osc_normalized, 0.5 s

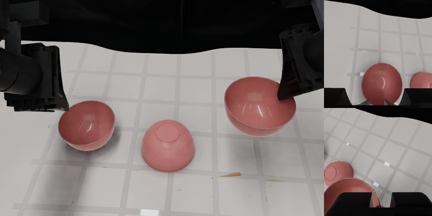R 401 -170 156, 46 34 -82, 39 -91 -16, 3. L 403 230 140, 60 -17 -78, -9 -98 15, 26. Camera 53 40 544, 65 1 -76, -2 -100 -3

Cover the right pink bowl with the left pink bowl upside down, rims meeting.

[0.043, 0.392, -0.022, -0.010, 0.023, 0.137, 1.00, 0.043, 0.150, -0.185, -0.006, 0.115, 0.072, 0.31]
